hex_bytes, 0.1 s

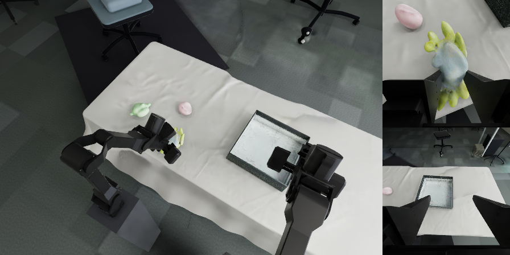R 326 672 281, 37 67 64, 87 0 -50, 86. L -85 949 485, 45 82 36, 63 0 -78, 33. Camera 996, 0 86 51, 100 0 0

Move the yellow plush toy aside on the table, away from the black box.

8008008008008008000008298037C3800800800B05
